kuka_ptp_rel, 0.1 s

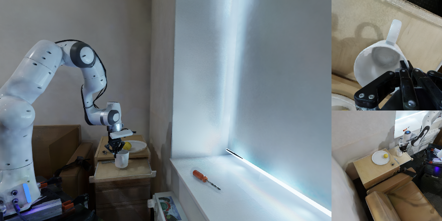R joints -4 31 13 -125 -20 157 -50, 544 115 96, 4 -1 -100, -96 28 -4, 6. Camera -208 -849 550, 79 60 -13, 61 -79 2

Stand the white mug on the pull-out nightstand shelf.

PTP_REL {A1 0.16, A2 0.41, A3 -0.24, A4 0.13, A5 -0.17, A6 0.31, A7 0.11}
GRIP(0.2)
